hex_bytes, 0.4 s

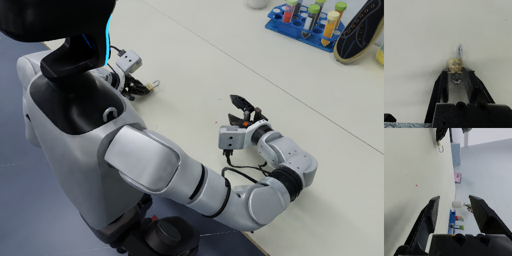R 95 567 499, -48 19 86, 2 -98 22, 49. L -138 648 642, 61 66 44, 62 -5 -78, 23. Camera 669, 0 79 61, 100 0 0

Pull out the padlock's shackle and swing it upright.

8008008008008008006458037FC809800800800FFF
